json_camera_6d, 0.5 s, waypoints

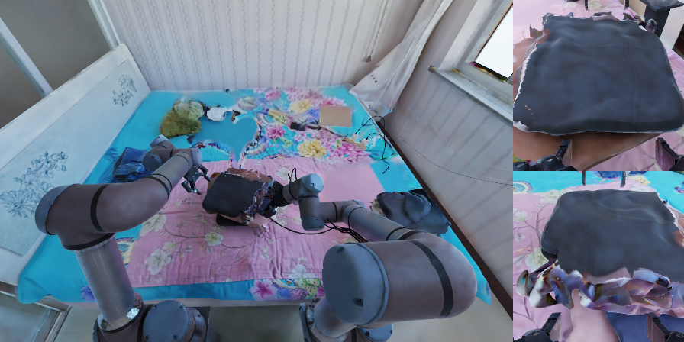R 34 160 979, -56 39 73, 36 -68 64, 88. L -256 84 1066, 59 70 41, -36 68 -64, 88. Camera 985, -2 -69 -72
{"right": {"position": [0.034, 0.160, 0.979], "rotation": [-0.748, -0.619, -0.241, 0.360, -0.683, 0.636], "gripper": 0.088}, "left": {"position": [-0.256, 0.084, 1.066], "rotation": [0.722, -0.230, -0.653, -0.362, 0.678, -0.639], "gripper": 0.088}}

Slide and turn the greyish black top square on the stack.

{"right": {"position": [0.019, 0.159, 0.987], "rotation": [-0.747, -0.621, -0.236, 0.365, -0.681, 0.635], "gripper": 0.088}, "left": {"position": [-0.238, 0.096, 1.068], "rotation": [0.720, -0.234, -0.653, -0.360, 0.679, -0.640], "gripper": 0.088}}
